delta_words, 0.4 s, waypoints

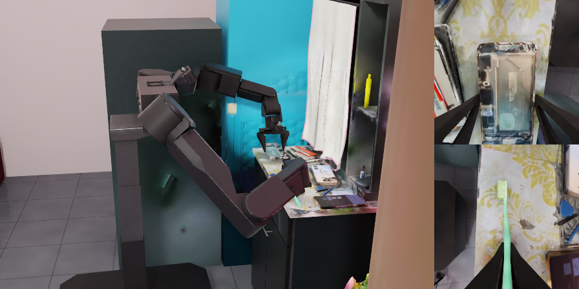R 268 771 1601, 11 83 55, 97 -21 12, 8. L 239 748 1996, 8 96 -27, -98 3 -20, 77. Base. Camera 787, 0 34 94, 100 0 0

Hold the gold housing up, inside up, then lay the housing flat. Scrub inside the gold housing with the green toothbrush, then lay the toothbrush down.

R right 12 up 2 near 2 tipnear 1 cw 3 tipleft 12 close 8 L down 8 away 6 ccw 1 close 41 B500500500
